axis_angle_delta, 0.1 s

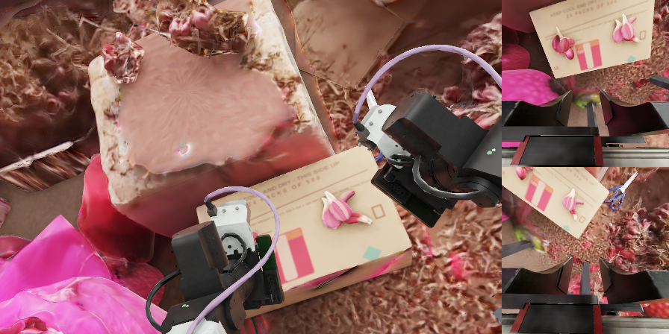R 220 -146 381, 47 19 -86, 38 -93 1, 57. L 259 144 329, 45 -23 -86, -44 -90 0, 59. Camera 2 3 1114, 49 6 -87, -46 -83 -31

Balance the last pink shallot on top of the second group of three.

right position: 0.0 0.0 0.0; gripper: 5.8
left position: 0.3 -0.1 0.3; rotation: -0.20 -0.98 -0.05 0.5; gripper: 6.0
